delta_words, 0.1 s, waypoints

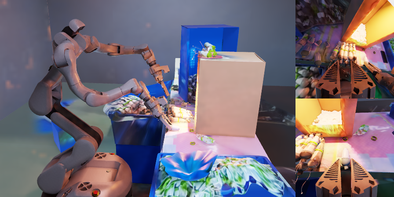R 151 819 1702, 62 79 -6, -10 1 -99, 41. L 148 687 1980, 43 83 -35, -1 -38 -92, 46. Camera 850, 0 34 94, 100 0 0

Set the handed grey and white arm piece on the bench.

R down 2 near 2 tipaway 0 open 11 L left 3 down 3 away 19 tipaway 4 ccw 1 open 2
